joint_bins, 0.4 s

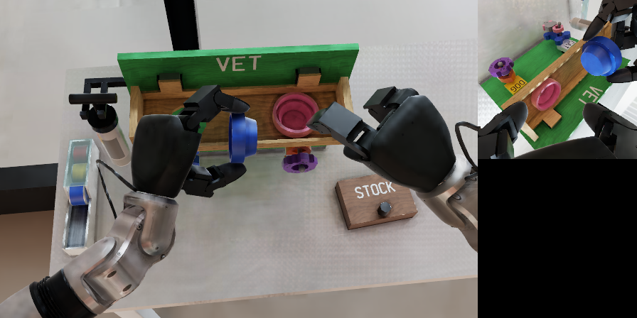R joints -25 -62 21 -22 -32 -8 -20, 311 -76 276, 55 54 -64, 17 67 72, 59, tips -15 47 130, -17 116 128, -47 42 59. L joints -41 57 -46 -28 -18 19 37, 323 30 267, 29 -85 -44, 71 -11 70, 59, tips 11 49 126, 12 119 134, 45 42 55. Camera 51 56 776, 43 -4 -90, -10 -100 0

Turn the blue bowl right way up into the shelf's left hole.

129 98 124 142 95 97 108 178 128 128 128 128 128 128 128 128 128 93 147 108 153 171 107 85 101 128 128 128 128 128 128 128 128 128
